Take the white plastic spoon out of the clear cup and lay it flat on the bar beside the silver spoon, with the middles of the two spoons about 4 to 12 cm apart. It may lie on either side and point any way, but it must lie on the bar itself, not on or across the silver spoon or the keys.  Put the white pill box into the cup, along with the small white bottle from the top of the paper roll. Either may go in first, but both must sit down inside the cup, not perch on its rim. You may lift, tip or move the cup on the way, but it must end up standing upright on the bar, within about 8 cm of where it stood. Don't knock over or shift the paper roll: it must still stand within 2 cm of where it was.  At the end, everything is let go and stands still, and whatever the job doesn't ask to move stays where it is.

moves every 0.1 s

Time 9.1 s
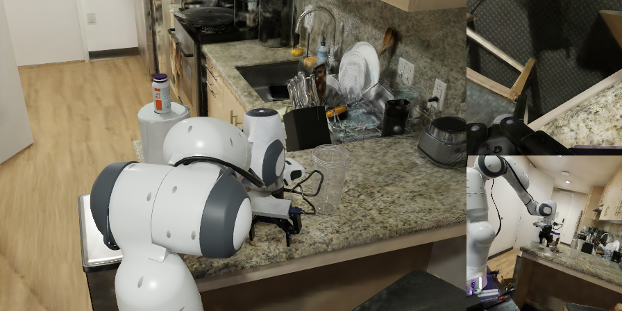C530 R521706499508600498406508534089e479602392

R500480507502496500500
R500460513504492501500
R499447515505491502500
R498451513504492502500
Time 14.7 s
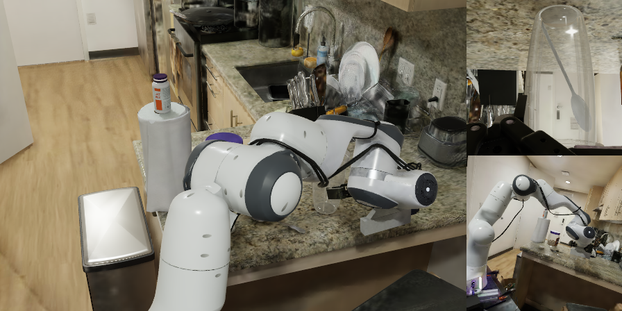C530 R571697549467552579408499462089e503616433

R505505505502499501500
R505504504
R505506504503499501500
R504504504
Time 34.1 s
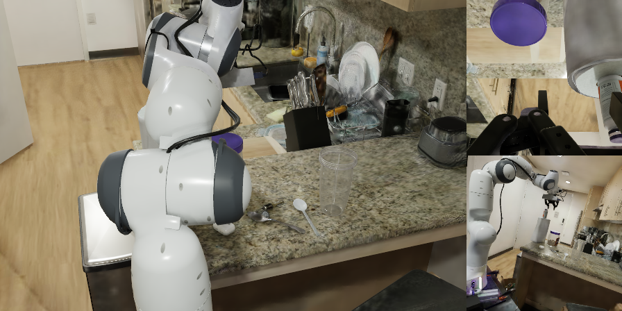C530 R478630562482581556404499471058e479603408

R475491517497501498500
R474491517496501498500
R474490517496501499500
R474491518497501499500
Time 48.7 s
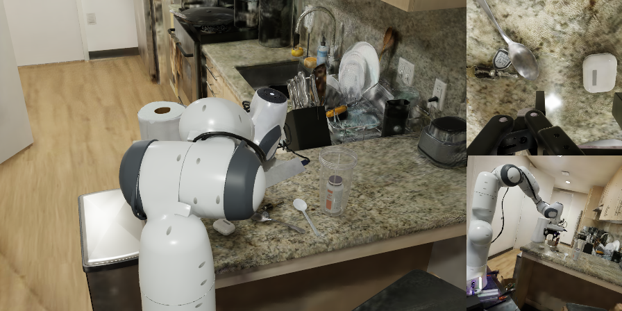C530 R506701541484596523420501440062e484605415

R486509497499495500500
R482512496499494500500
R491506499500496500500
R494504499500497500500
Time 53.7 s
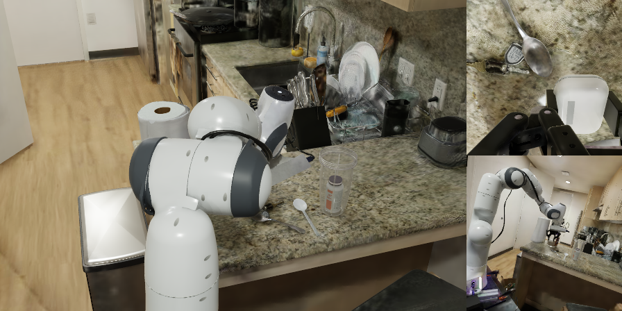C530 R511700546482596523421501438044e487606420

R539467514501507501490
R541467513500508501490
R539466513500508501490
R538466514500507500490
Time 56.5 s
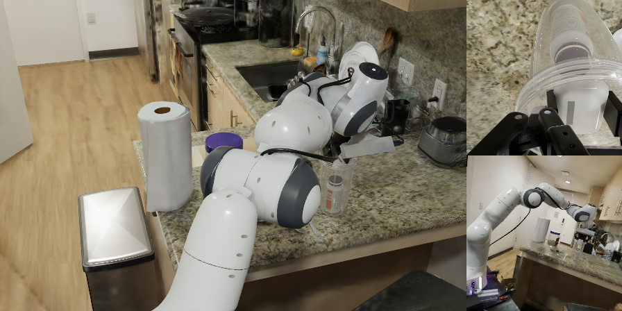C530 R570689567490593536403500474048e510625442

R500499499500500500509
R500499499
R500485499
R501470499
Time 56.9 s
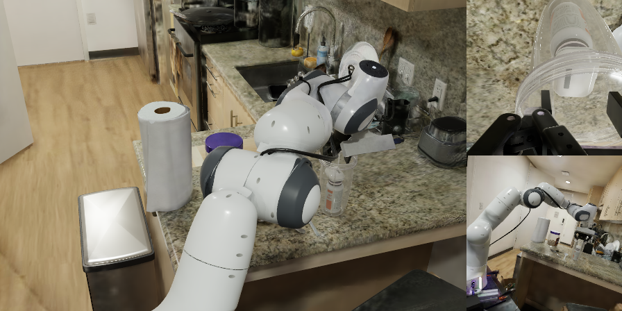C530 R570685567490593537403500474053e510625441

R500459497
R500462496
R498464494
R496462492
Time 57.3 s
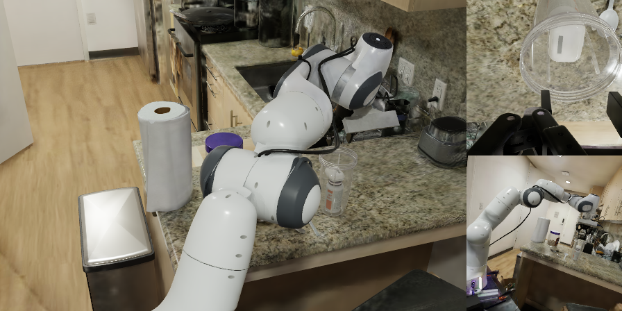C530 R569669565490592537403500474053e510625441

R498470493499500500535
R500480497499500500535
R502495501499501500532
R502500501500501499522
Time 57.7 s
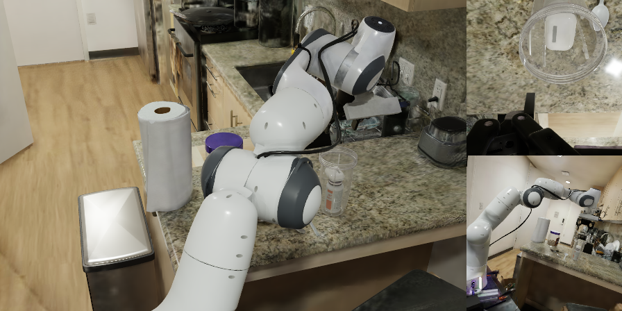C530 R569662564490593536403499474082e511625441

R501501500500500499512
hold
hold
hold
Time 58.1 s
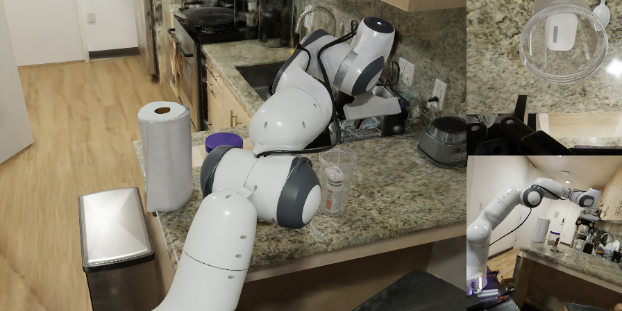C530 R569662564490593536403500474089e510624441

hold
hold
hold
hold
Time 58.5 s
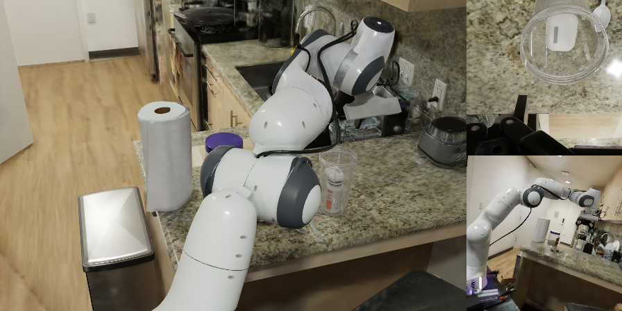C530 R569662564490593536403500474089e510624441

hold
hold
hold
hold
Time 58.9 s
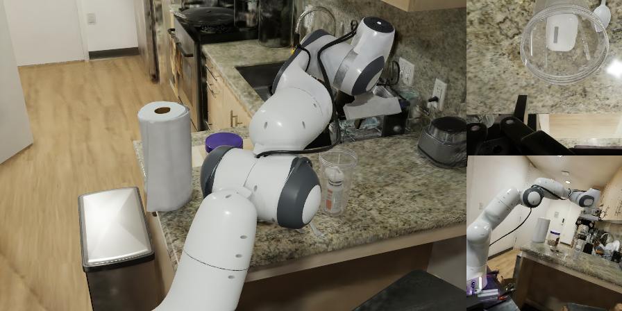C530 R569662564490593536403500474089e511624441

hold
hold
hold
hold
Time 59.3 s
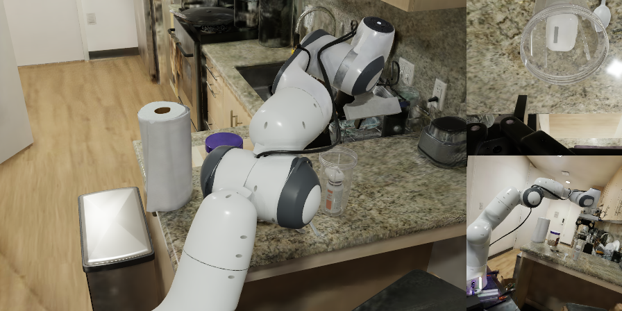C530 R569662564490593536403500474089e511624441

done
